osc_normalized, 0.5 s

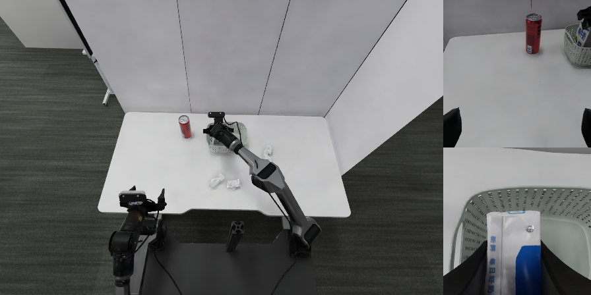R 484 60 135, 59 4 -80, 8 -100 1, 34. L 109 301 261, 88 -2 -48, -4 -100 -4, 100. Camera -167 36 1069, 51 0 -86, 4 -100 2

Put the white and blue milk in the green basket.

[-0.004, 0.000, -0.176, -0.017, 0.023, 0.000, 0.44, 0.000, 0.000, 0.000, 0.000, 0.000, 0.000, -1.00]
